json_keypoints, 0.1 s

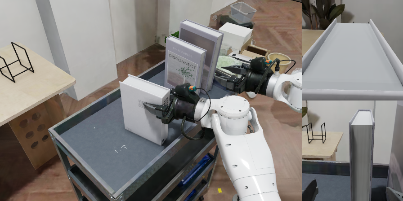R 546 -107 194, 98 12 -17, 12 -99 -1, 59. L 626 142 167, 95 24 -18, 24 -97 0, 47. Camera 219 536 678, 53 -52 -67, -69 -72 0
{"right": {"points": [429.1, -122.0, 214.1, 541.5, -67.9, 193.8, 551.3, -146.6, 193.2]}, "left": {"points": [511.5, 113.8, 189.1, 634.0, 110.0, 167.0, 617.8, 174.9, 167.0]}}

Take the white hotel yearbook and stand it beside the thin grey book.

{"right": {"points": [399.0, -134.5, 217.7, 503.6, -61.1, 196.7, 524.8, -156.4, 196.3]}, "left": {"points": [511.5, 113.8, 194.6, 628.3, 132.7, 172.4, 623.5, 152.1, 172.4]}}
